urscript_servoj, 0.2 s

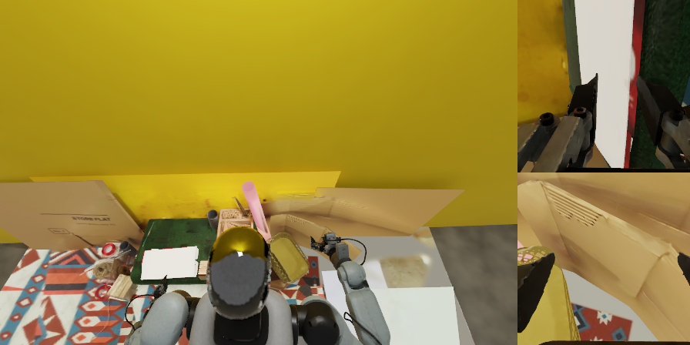R joints -100 44 55 128 47 -35 -5, 421 -324 174, 79 23 -57, 28 -96 0, 92. L joints -53 69 128 -105 59 -12 -23, 198 440 28, 91 7 -40, -40 -3 -92, 30. Camera -101 -47 1322, 62 4 -79, 6 -100 0
servoj([-1.7538, 0.7640, 0.9629, 2.2270, 0.8178, -0.6097, -0.0954]) # right
rq_move(0) # right
servoj([-0.9186, 1.1960, 2.2406, -1.8299, 1.0334, -0.2019, -0.4025]) # left
rq_move(173) # left

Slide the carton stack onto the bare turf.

servoj([-0.9262, 1.1651, 2.2295, -1.8812, 0.9895, -0.1718, -0.2865]) # left
rq_move(171) # left
